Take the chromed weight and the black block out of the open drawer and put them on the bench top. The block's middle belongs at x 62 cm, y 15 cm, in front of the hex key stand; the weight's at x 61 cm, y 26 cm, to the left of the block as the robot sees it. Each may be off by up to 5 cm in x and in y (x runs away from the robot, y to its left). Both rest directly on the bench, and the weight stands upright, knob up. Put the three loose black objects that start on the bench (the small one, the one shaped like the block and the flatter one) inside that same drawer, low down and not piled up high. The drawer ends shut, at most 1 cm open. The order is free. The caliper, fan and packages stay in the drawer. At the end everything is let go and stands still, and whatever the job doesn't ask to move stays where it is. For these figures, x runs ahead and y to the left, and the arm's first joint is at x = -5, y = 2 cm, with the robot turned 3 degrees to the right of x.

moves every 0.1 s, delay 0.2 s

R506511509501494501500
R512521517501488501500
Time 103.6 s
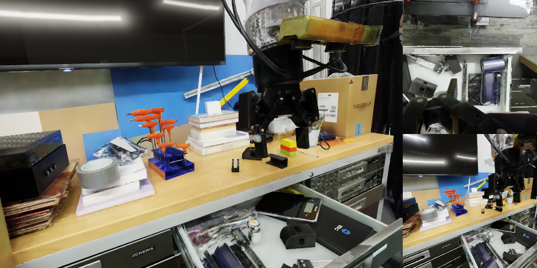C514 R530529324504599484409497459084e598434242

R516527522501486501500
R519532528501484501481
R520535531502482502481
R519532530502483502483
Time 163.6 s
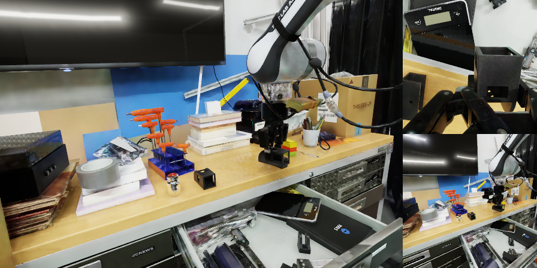C514 R550559388499600498422498437045e584439288

R499545488502509499490
R498533495502506499490
R497536497501506499490
R496539498501507499490
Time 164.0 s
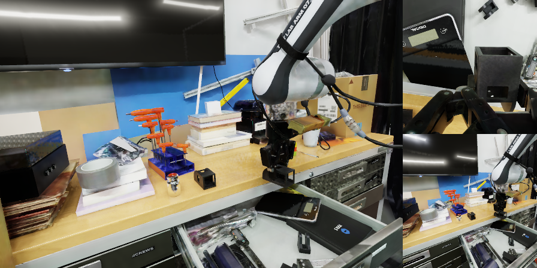C514 R551569383499600499417499444045e583440289

R495543498501507499490
R495537500501505500490
R494534501501505500490
R494530503501504500490
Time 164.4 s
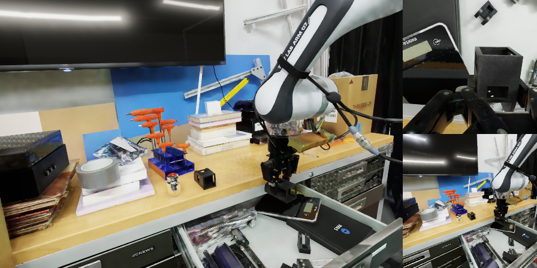C514 R552580380500600499413499451045e582442293

R494527504501504500490
R493524504500503500490
R493521504500503500490
R493518505
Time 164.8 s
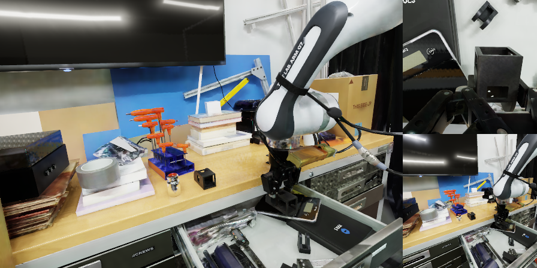C514 R552587379499600499411499455045e580444296

R493516505
R493515505501501500490
R493515505
R493515505501501500490
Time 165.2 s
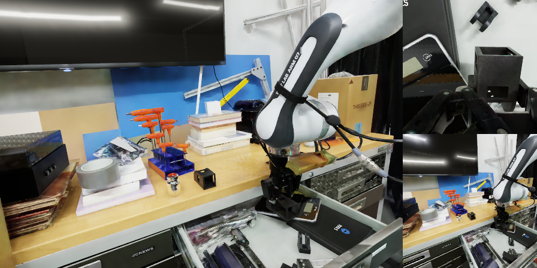C514 R552591379499600499409499458045e579445299

R493513505
R493510505
R493507505
R493505505
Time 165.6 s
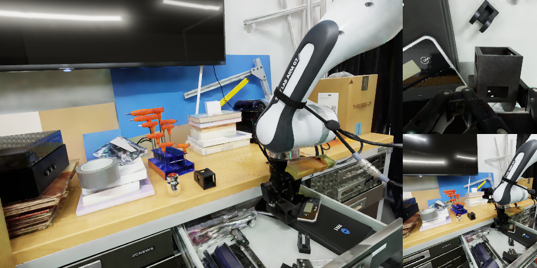C514 R552593379499600499409499459045e578446300

R493505505
R493505505
R495504505
R497502505
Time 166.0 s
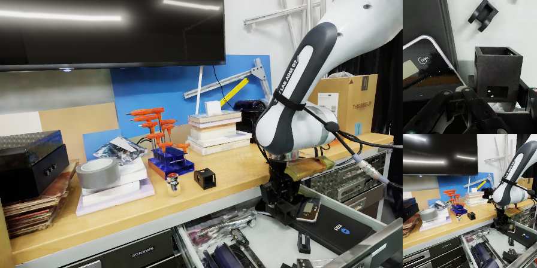C514 R551594379499600500409499459045e578447301

R498501504
R499500502
hold
hold
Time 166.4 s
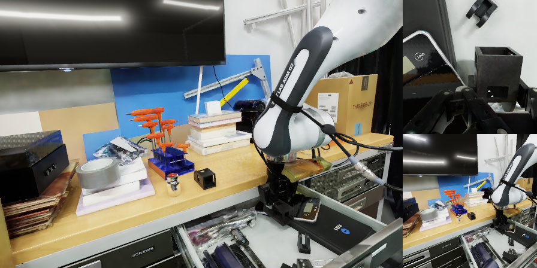C514 R550595380499600500409500459045e577448302

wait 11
R501499499
R501499499
R501507501
R500516503
R499524504
R499531506
R498531508
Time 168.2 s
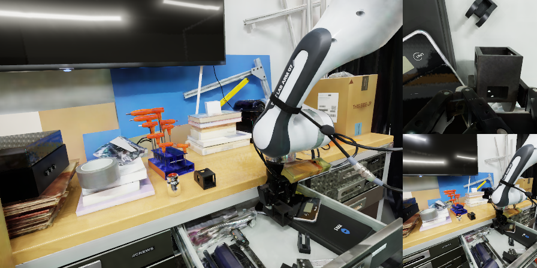C514 R550596380500600499409499459045e577449303

R498529509
R498524509
R498520509
R498515509
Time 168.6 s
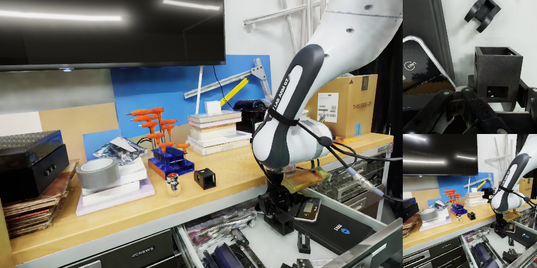C514 R550604379500600498409500458045e575452307

R499513509
R499509508
R499507508
R499506508502501501514
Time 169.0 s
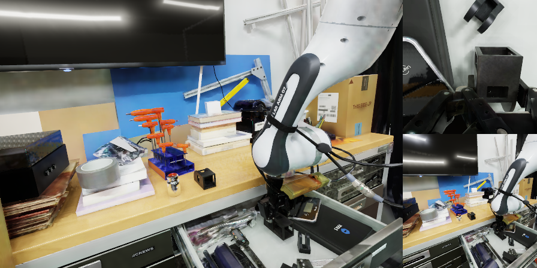C514 R550606379501600498409500458045e574454309

R499505508502501501513
R499505508502501501513
R499505507501500501507
R499505505
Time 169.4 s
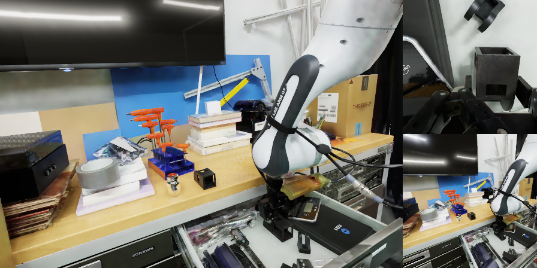C514 R550607380500600499409500459058e574454309

R499503503
hold
hold
hold
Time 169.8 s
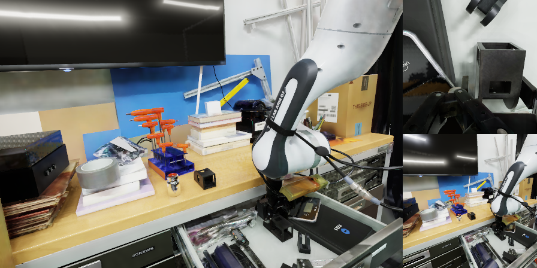C514 R550608381500600500409500459058e574455310

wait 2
R501481497
R502464495
R504449496500504500500
R507439495499509500500
R510437496499517499500
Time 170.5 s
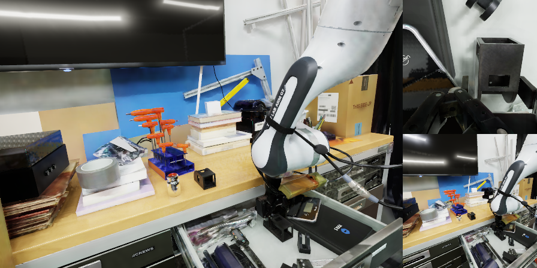C514 R549604383499600501409500459058e575453308

R512440497498523499500
R513444498498526499508
R511447499498528499508
R509449501498528499506
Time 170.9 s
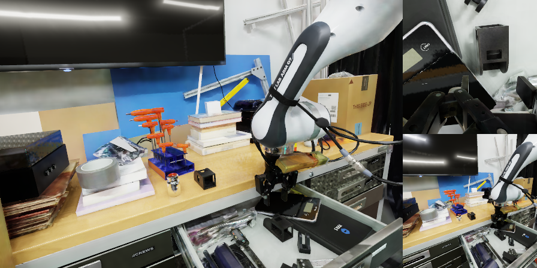C514 R551587386499600501403499476060e579446300

R507449503498529499500
R507451506498529499500
R507453508498529499500
R510460513498529499500
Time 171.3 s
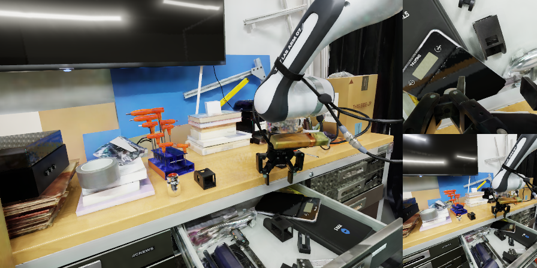C514 R554571390498600502400498506066e582442294

R512466517498529499500
R514475522497529499500
R516482527497529499500
R517491533497529499500
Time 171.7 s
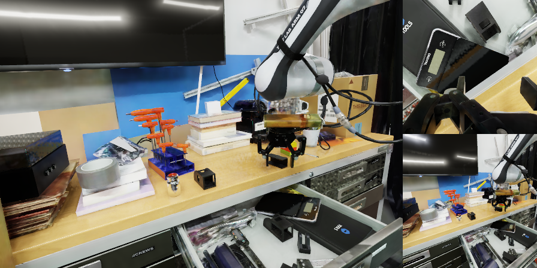C514 R557562396498600503405498530066e583441292

R518498539497529499500
R518503543497529498500
R519505545496530498500
R518504543496528499500
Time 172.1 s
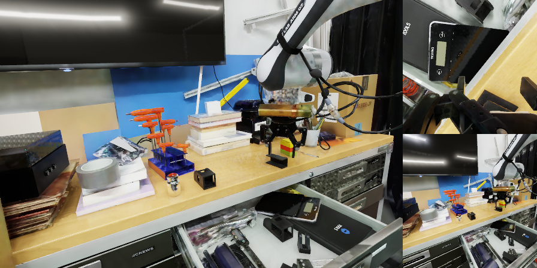C514 R563559408498600503419497558066e582444298

R516503539497525499500
R514502534497521499500
R509501522497515498500
R506500518497513499500
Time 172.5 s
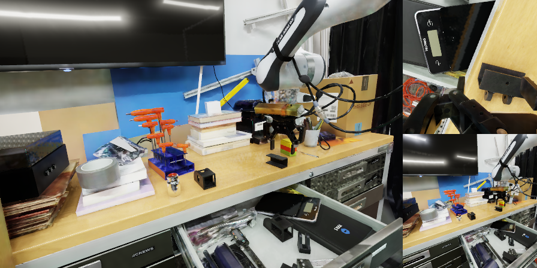C514 R568560419499600502434497575066e580449305

R505499515497512499500
R506499514497511499500
R507499512498510499500
R506499511498509499500
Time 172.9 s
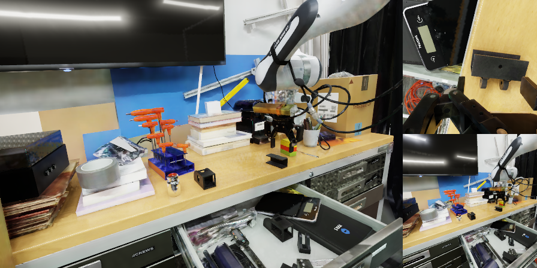C514 R569560423499600502440498580066e580452309

R506499509498509499500
R505498508497509499500
R505498508497509499500
R504498506497507499500
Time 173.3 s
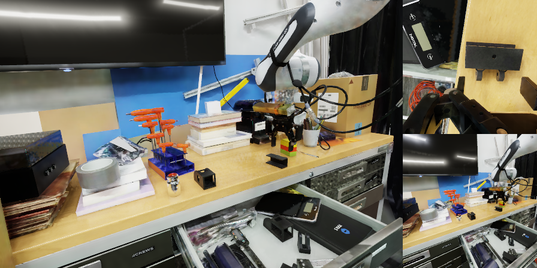C514 R571560426499600502446497584066e580455311

R503499504498505499500
R502499501498504499500
R502499499498503499500
R501498499498503499500
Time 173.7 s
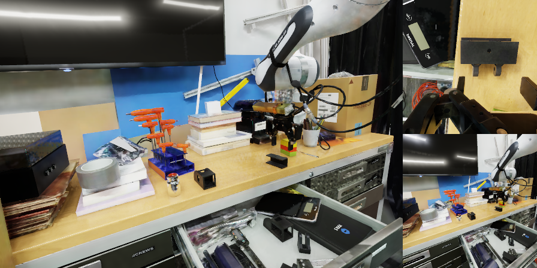C514 R571560428499600502448497586066e580456313

R501498499498503499500
R501498499498503499500
hold
hold
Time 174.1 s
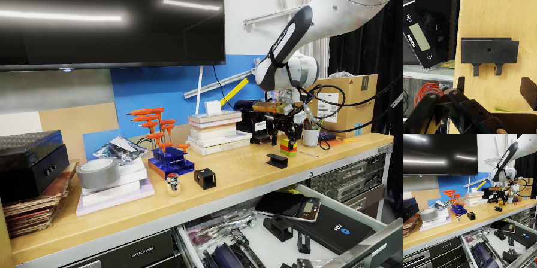C514 R572560428499600501450499587066e579456313

hold
hold
hold
hold
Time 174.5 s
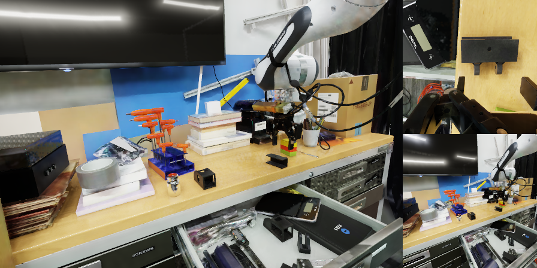C514 R572560428500600500451500587066e579456313

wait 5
R501507501500499500500
R502515502
R502522502500498500500
R502524503
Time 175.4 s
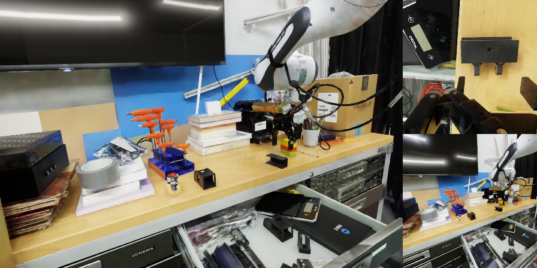C514 R572561428500600500451500587066e579457314

R502521505501497500500
R501518505502497500500
R500514506502497501500
R500512505503497501500
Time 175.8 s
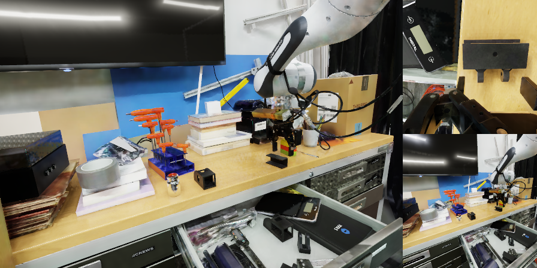C514 R572567427501600498451502587066e578459315

R499511505503497501500
R499511504502497501500
R499510503502498501500
R498509503502498501500
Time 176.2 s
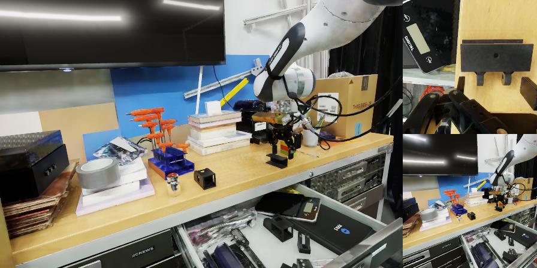C514 R572570427501600498450502587066e577460317

R498508503502498502500
R498506503502498502500
R498505503503498501500
R499503503503497501460
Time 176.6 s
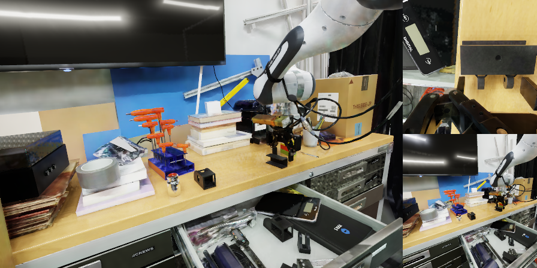C514 R572572427501600498451502587066e577461317

R499503503502497501460
R499503502502498501460
R499503502502498501460
R499503501502498501460
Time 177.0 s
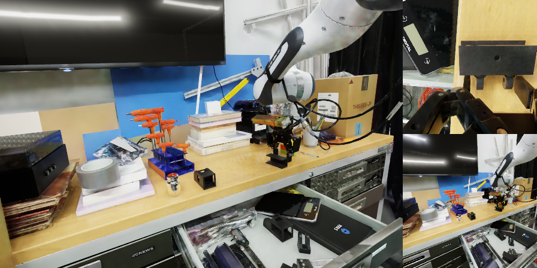C514 R572572428501600498450502587046e577461317

R499503500501498501460
R500503499501499501460
R500503499501499501460
R500503499
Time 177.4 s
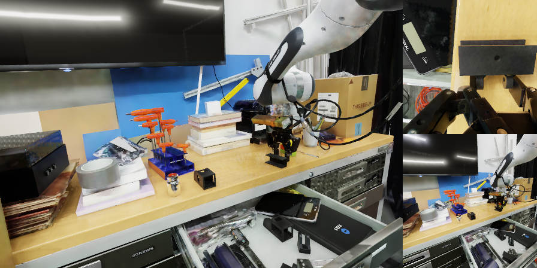C514 R572572428501600499449501586041e577461317

R500503498
R501503498
R501503498
R501503498
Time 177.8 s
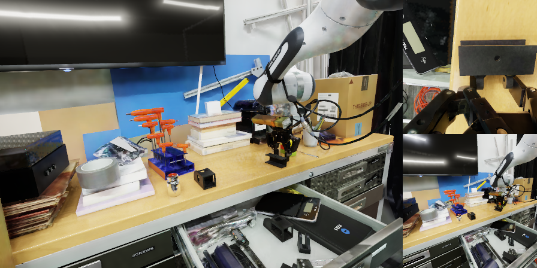C514 R572572429500600500448500586041e578461317

R501503498
R501503497
R501503497
R501503497
R501503497
R501503497
R501503497
R501488497
R501474497
R497464490500497500490
R493456482500493500490
R487463467499487500490
R483473453498481499490
R486484454497483498490
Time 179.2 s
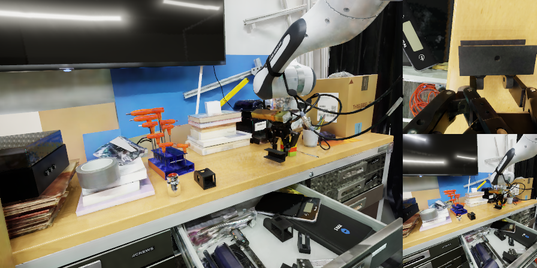C514 R569564429498600502444497583041e578457314

R486490450498482498490
R486492450499480498490
R489493457500483498490
R488492454500481498490
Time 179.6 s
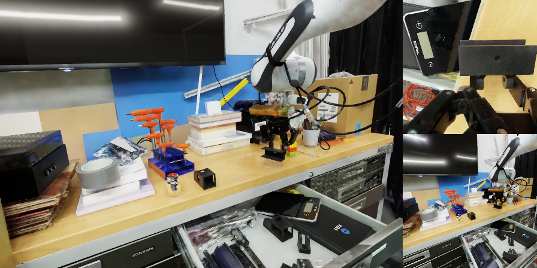C514 R563562418498600500430499571041e579451307

R486491452501480498490
R489491458501482498490
R488492455501481498490
R487493453501479498490
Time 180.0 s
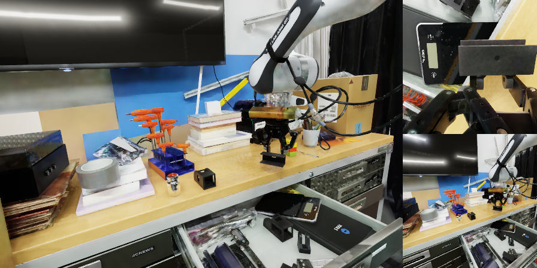C514 R556562406498600499417499555041e580446300

R491494460501483498490
R489499458501481498490
R489504457501479498490
R493504465501483498490
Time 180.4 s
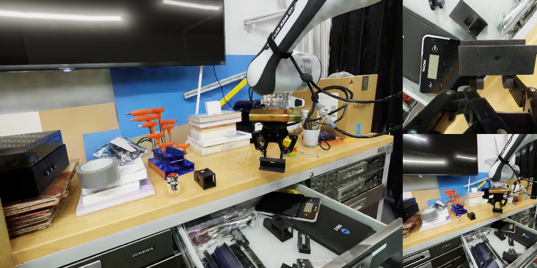C514 R551562395498600499408499539041e581442294

R492511465501482498490
R492516466501480498490
R495514471501482498490
R494519471501481498490
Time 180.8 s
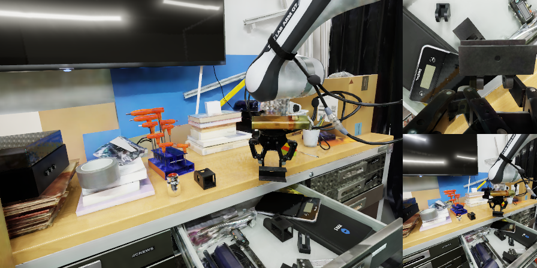C514 R546568386498600499402499521041e581441291

R493522471501480499490
R495518474501482499490
R493522473501481499490
R491525472501480499490
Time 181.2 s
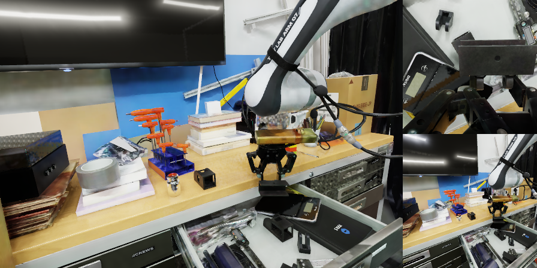C514 R544574380498600499400498505041e580441290

R492522476501482498490
R491526476501482498490
R492526479501482498490
R493525481501483498490
